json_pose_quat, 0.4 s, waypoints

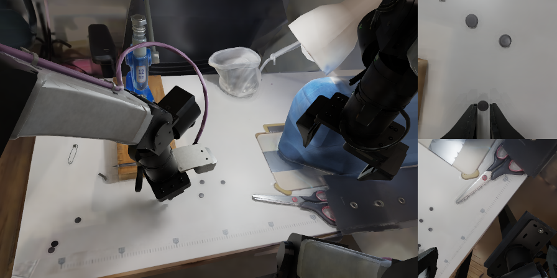R 136 -306 228, 8 -11 -99, -81 -58 1, 89. L 237 -76 35, 6 -28 -96, -97 -24 1, 10. Camera -78 7 563, 62 -27 -74, -25 -96 14
{"right": {"position": [0.136, -0.306, 0.228], "rotation": [0.034, 0.888, -0.454, 0.060], "gripper": 0.089}, "left": {"position": [0.237, -0.076, 0.035], "rotation": [0.091, 0.779, -0.610, 0.110], "gripper": 0.010}}

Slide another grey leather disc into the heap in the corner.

{"right": {"position": [0.136, -0.306, 0.227], "rotation": [0.034, 0.888, -0.454, 0.059], "gripper": 0.090}, "left": {"position": [0.241, -0.092, 0.012], "rotation": [0.084, 0.796, -0.589, 0.115], "gripper": 0.009}}
